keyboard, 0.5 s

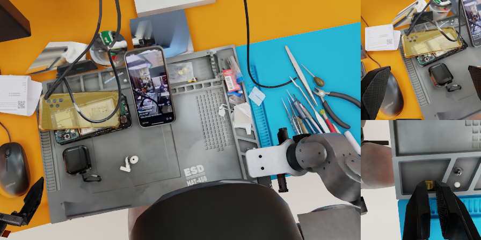R 161 676 30, -41 91 -6, -15 0 99, 8. L -261 525 3, 17 59 79, 98 -4 -18, 82. Camera 698, 0 98 18, 100 0 0

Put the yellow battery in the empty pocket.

R> w1 x8
